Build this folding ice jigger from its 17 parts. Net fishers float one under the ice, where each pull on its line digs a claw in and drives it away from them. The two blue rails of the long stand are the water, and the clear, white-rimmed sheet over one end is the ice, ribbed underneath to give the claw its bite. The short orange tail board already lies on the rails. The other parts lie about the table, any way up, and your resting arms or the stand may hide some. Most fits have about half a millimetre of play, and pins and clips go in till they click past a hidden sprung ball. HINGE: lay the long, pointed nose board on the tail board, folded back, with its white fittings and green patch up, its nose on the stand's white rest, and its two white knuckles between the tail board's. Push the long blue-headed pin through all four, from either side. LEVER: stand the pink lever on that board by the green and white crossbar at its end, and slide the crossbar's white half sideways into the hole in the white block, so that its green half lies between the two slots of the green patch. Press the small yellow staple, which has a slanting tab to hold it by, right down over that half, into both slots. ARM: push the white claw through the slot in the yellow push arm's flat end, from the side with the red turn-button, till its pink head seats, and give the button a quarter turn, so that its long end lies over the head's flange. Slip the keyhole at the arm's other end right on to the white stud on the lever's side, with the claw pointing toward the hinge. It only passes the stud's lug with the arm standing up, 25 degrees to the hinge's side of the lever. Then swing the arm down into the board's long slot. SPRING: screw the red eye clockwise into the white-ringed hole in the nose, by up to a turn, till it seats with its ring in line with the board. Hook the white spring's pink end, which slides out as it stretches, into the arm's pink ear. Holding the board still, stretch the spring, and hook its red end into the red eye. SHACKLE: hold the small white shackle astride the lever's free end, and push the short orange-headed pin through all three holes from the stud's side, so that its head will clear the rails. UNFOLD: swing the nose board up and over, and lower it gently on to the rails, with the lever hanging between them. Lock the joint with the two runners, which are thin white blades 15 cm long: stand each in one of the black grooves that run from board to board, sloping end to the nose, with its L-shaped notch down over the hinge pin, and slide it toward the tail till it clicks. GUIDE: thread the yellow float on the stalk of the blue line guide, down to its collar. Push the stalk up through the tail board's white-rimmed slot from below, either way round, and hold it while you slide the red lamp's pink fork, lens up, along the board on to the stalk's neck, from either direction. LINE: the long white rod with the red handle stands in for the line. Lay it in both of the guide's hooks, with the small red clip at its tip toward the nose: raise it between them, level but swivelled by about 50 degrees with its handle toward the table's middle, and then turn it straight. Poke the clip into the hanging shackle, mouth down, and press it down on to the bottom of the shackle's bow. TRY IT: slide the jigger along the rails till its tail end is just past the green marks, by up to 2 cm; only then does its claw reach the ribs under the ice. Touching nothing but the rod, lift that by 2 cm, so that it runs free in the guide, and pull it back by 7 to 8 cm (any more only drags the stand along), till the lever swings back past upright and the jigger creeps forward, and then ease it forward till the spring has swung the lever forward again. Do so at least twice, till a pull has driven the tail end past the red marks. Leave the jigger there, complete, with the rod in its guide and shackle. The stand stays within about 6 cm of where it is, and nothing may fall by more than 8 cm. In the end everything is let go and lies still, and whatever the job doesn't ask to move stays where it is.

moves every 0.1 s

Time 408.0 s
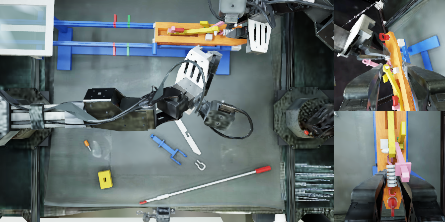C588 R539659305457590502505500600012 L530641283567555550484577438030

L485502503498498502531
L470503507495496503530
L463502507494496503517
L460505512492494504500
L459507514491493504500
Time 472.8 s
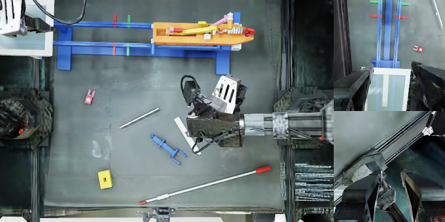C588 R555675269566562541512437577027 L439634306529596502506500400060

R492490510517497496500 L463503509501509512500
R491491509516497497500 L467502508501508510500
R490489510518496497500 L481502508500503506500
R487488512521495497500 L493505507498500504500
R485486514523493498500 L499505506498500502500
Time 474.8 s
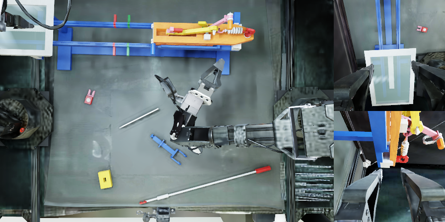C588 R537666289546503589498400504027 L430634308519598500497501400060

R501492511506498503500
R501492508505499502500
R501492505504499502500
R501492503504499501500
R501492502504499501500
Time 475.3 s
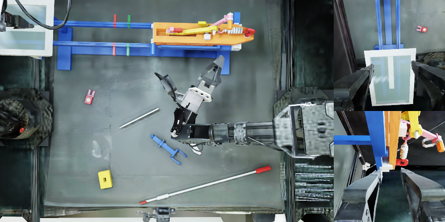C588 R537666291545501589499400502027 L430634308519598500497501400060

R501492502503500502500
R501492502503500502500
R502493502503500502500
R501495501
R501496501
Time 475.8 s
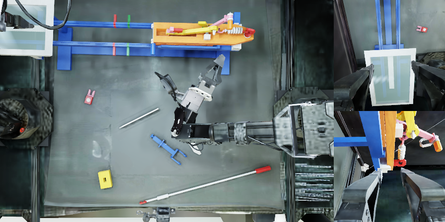C588 R537665291545499589499400499027 L430634308519598500497501400060

R501497501
R501497500
R500498500
hold
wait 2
R505501507
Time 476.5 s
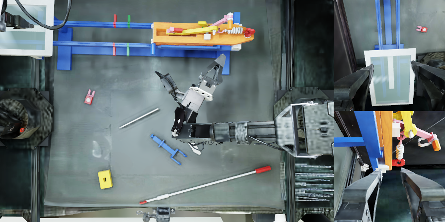C588 R538664291545499589500400499027 L430634308519598500497500400060

R508501513
R509501517
R508501515
R505501511
R505500509
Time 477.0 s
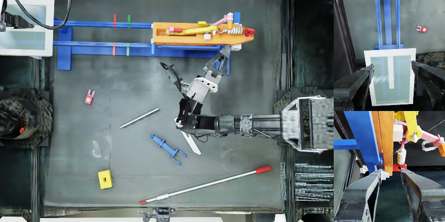C588 R541664297545499589500400498027 L430634308519598500497500400060

R504501507
R503500507
R502499506
R502497506
R503498506
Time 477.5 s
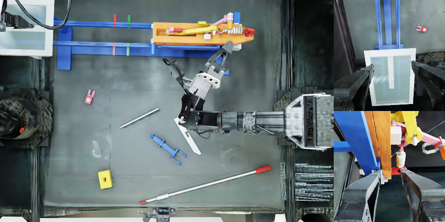C588 R542663300545499589501400498027 L430634308519598500497500400060

R502499504
R501500503
R501500502
R501500502
R501500502
hold
R501500501499501499474
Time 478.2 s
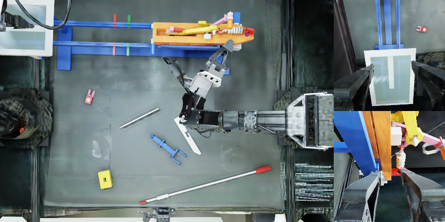C588 R542663300545499589500400499020 L430634308519598500497500400060

R501500501499501499474
R500500501499501500487
R500500500500500500489
R500500500500500500489
R500500500500500500489
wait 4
R499489500500500494490
R498477500500500487490
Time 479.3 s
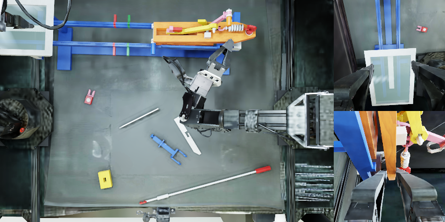C588 R543661301545497589495400499012 L430634308519598500497501400060

R496470500500500484490
R493469499500500483490
R491470499500500483490
R490469499500500484490
R489470500500501484490
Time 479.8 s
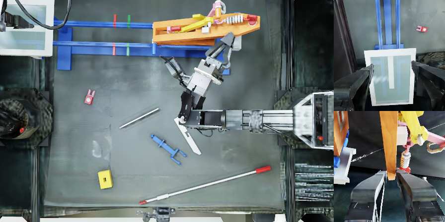C588 R540649301543487589471404500012 L430634308519598500497501400060

R487471500500500484490
R486472500500500484490
R484472500500500484490
R482473500500500484490
R481473500500500484490
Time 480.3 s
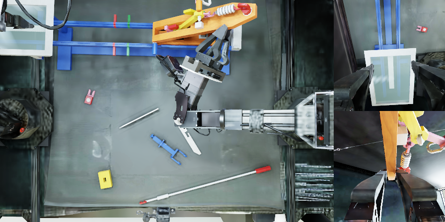C588 R533636301538476589443418501012 L430634308519598500497501400060

R479475501500500484490
R477476501500499484490
R474479500501498484490
R472479500501498484490
R470482500501498484490
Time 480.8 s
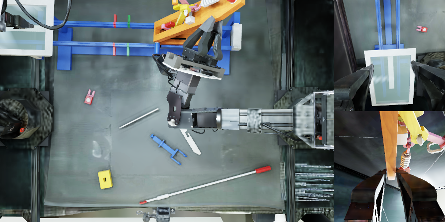C588 R525626301531468590423436503012 L430634308519598500497501400060

R470482500501498484490
R468484499501498484490
R468484500501499484490
R468487500501499484490
R467488499501498484490
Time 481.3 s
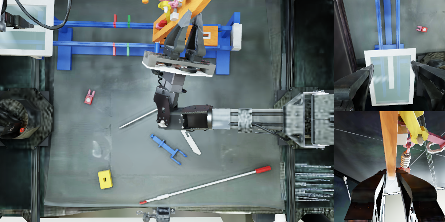C588 R513619302521462590409458504012 L430634308519598500497501400060

R466489500501498484490
R466490499501498483490
R465492499501498483490
R466493499501499483490
R465496499501499483490
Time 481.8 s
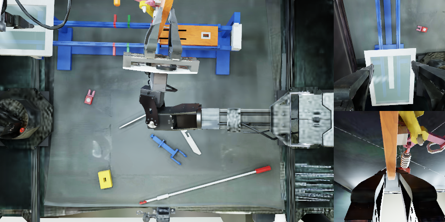C588 R500616302510459591401484503012 L430634308519598500497501400060

R465497499501499483490
R465498499500499483490
R465499498500499483490
R466502498500498483490
R466503498501498483490
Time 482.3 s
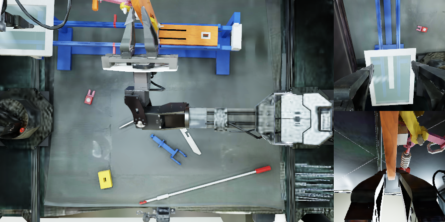C588 R488617303500459591400508503012 L430634308519598500497501400060

R466506498501499483490
R466506498501499483490
R466509499500499482490
R467510499500499482490
R469512499500499483490
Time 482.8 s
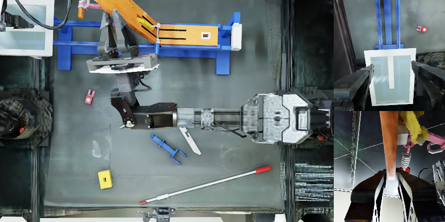C588 R473621303487462591408538503012 L430634308519598500497501400060

R470512499500499484490
R470515498500498483490
R471516498500498483490
R472518499499499483490
R473518499499499484490
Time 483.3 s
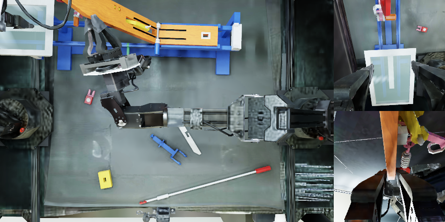C588 R462629304477467592421562503012 L430634308519598500497501400060

R475520500499499484490
R476521499500499484490
R483514497500498490490
R487513498500499491490
R487513498499499490490
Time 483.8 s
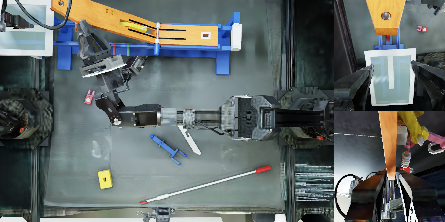C588 R455637304471473592436577502012 L430634308519598500497501400060

R486513498500499490490
R490509498500499494490
R492507498500499495490
R493505498500499496490
R493507498500499495490
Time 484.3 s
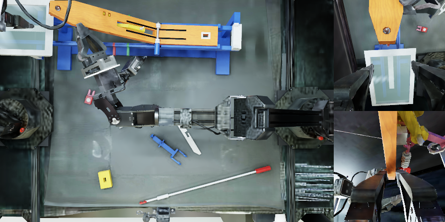C588 R451642304468477592445583502012 L430634308519598500497501400060

R493506497500499495490
R493506498500499495490
R493506498500499496490
R494505498500499496490
R496502498
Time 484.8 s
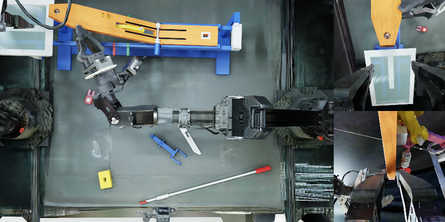C588 R450645304467480592450587501012 L430634308519598500497501400060

R496500497
R497499497
R497498497
R497498497
R497498497
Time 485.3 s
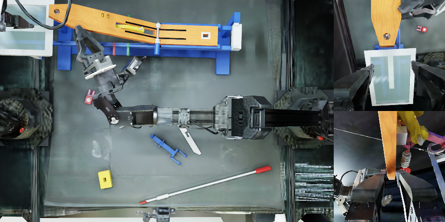C588 R450645304467480592451587501012 L430634308519598500497501400060

R498498497
R498498497
R499498498
R498500498
R499499498
R500498499
R499498498
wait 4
L513489501
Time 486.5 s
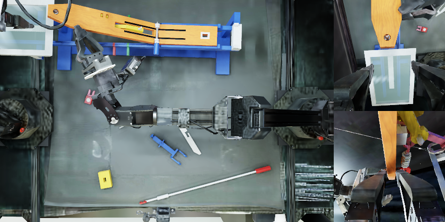C588 R449645304466480592451587501012 L430634308519598500497501400060

L526478501
L534485499499502500500
L534498498
L528504500
R501498500 L520504500
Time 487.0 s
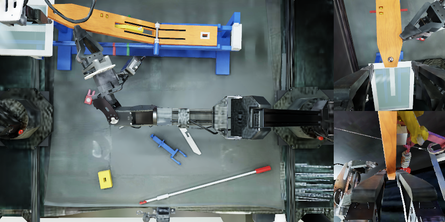C588 R449645304466480592451587501012 L442631309519598498496499400060

L513507500
L509510500
L507512500
L505512498
L504511498
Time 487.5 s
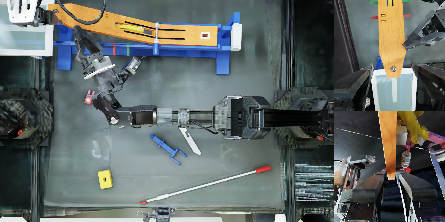C588 R449645304466480592451587501012 L445634310520598499496500400060

L504510497
L503511498
L503510498
L502507497
L501504497
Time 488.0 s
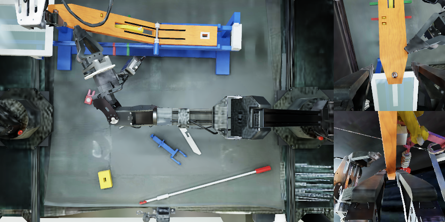C588 R449645304466480592451587501012 L446637310519598499496500400060

L501503497
L500502497
L500502497
R500498500 L500502497
L501501497
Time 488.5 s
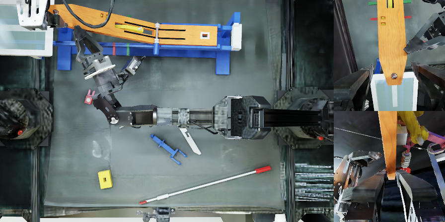C588 R449645304466480592451587501012 L447638309519598499496500400060

hold
R501498500
hold
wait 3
L501505500
L501509500
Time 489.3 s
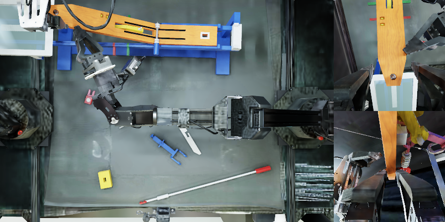C588 R449646304466480592452587501012 L447638309519598499496500400060

L502511500
L501509500
L501508500
L501507500
L501507500
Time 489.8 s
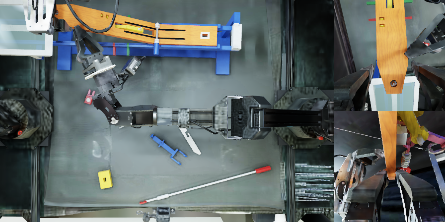C588 R449645304466480592451587501012 L447642309519598499497500400060

L501508500
L501505500
L501502500
hold
hold
hold
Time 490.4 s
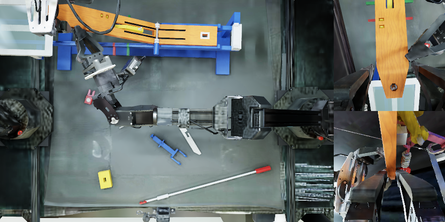C588 R449645304466480592451587501012 L448644309519598499497500400060

L501501501500501500460
L501501501500501500460
L501500500500500499460
L501501500500500500460
L501501501500500500460
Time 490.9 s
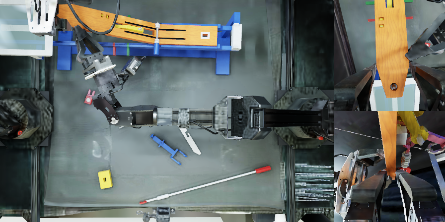C588 R449645304466480592451587501012 L447644309519598499496500400051

L500501500
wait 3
R500499500500500500517
R501500501500500500517
R505503486500500500513
R509511473
R508513473
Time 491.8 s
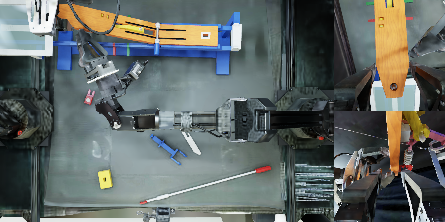C588 R451645301467479592451587502028 L448644309519598499496500400051

R508511470
R510512473
R510512477
R507510485
R506510488
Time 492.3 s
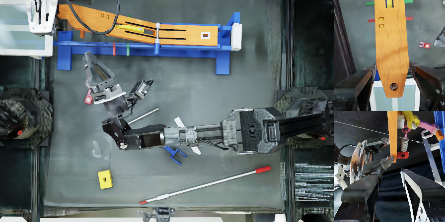C588 R455647289466479592451587501028 L448644309519598499496500400051

R506510490
R506510489
R504510488
R503509490
R503509492
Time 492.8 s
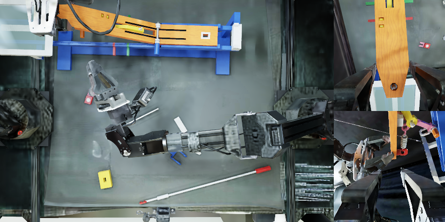C588 R457648284466479592451587502028 L448644309519598499496500400051

R504509494
R504510494
R503510494
R503509496
R501510499
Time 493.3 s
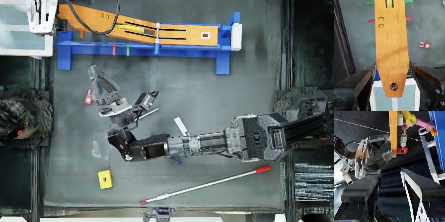C588 R458648282466479592450587502028 L448644309519598499496500400051

R501509500
R501508501
R501509501
R501508501
R500508500
R500507500
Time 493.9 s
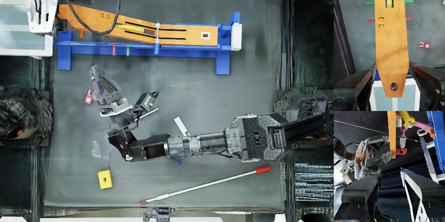C588 R458649282466479592450587501028 L448644309519598499496500400051

R500505500
R499504500
R499504499
R499504500
R499503500
R499503500
R499504500
R499502501
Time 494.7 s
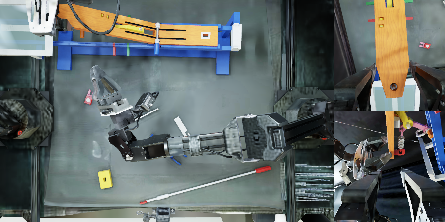C588 R458650282466480592451587501028 L448644309519598499496500400051

hold
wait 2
R501498500
hold
L497508499500499495490
L492517498500498490490
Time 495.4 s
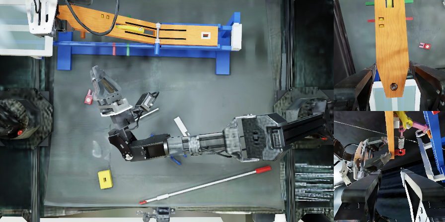C588 R458650282466480592451587501028 L447645309520598499496500400051

L490523498500499486490
L490526500499499486490
L491527501498499486490
L493525500499499486490
L495518500499499490490
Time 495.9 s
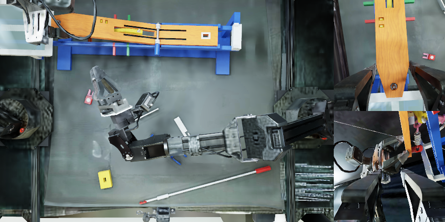C588 R458650282466480592451587501028 L444656308542591499496501400051

L496515500499499492490
L497514500499499493490
R500498501 L497513500499499493490
L497511500499499494490
L498509500499499495490
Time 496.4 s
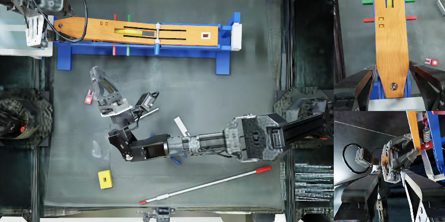C588 R458650281466480592451587501028 L443661308550586499496500400051

L498508500499499496490
L499509500499499495490
L498509500499499495490
L499508500499499495490
L499505500500499497490
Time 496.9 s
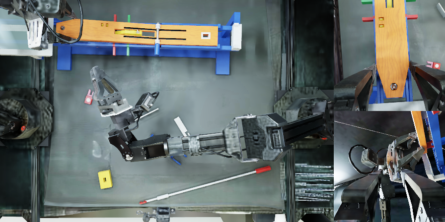C588 R458650281466480592451587501028 L443664308555583498496500400051

L498503500
hold
hold
hold
L499502499
hold
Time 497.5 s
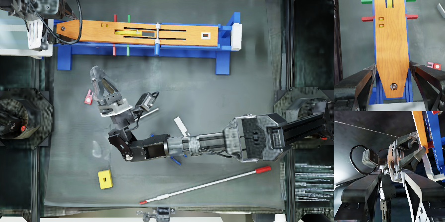C588 R458650281466480592451587501028 L443664308556583499497501400051

hold
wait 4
L499501501
L500503501500500498490
L499505501
L499504501501500497490
